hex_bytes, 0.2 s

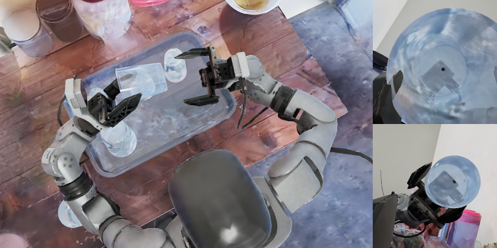R -8 718 274, -79 -53 -31, -21 -24 95, 79. L -101 699 253, 76 -44 48, 21 -54 -81, 66. Camera 991, -1 97 25, 100 1 0

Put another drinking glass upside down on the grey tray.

80B80080A7F37FF7F40008008008038008027FBAE1
